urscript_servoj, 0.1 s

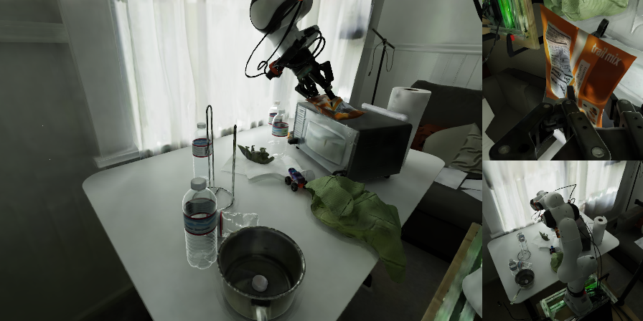R joints -3 31 -7 -83 -18 76 83, 506 -171 270, -65 -24 -72, 75 -9 -65, 35. Camera 105 493 419, 69 -57 -45, -63 -78 3
servoj([-0.0464, 0.5471, -0.1257, -1.4456, -0.3155, 1.3334, 1.4445])
rq_move(153)

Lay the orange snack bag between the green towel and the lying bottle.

servoj([-0.0187, 0.5173, -0.1251, -1.4746, -0.2099, 1.2515, 1.6110])
rq_move(254)
